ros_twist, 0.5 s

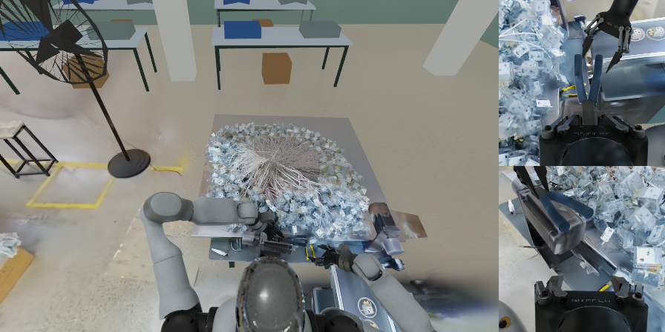R 378 -283 148, 52 45 -72, 71 -71 7, 76. L 409 -129 210, 1 -63 -78, -99 9 -9, 20. Camera -129 46 1280, 69 0 -72, 2 -100 2

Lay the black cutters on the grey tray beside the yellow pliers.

right_twist: {linear: {x: -0.008, y: 0.059, z: 0.178}, angular: {x: -0.22, y: 0.02, z: 0.84}}
right_gripper: {position: 0.076}
left_twist: {linear: {x: 0.000, y: 0.000, z: 0.000}, angular: {x: 0.00, y: 0.00, z: 0.00}}
left_gripper: {position: 0.000}
